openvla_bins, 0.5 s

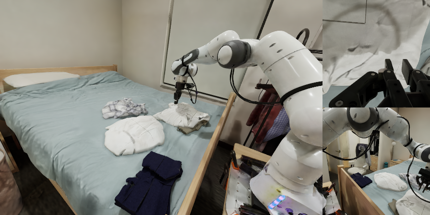R 123 -41 1034, -20 94 28, -42 18 -89, 22. Camera 519, 12 -91 -41

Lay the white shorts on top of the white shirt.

130 141 135 128 137 131 158
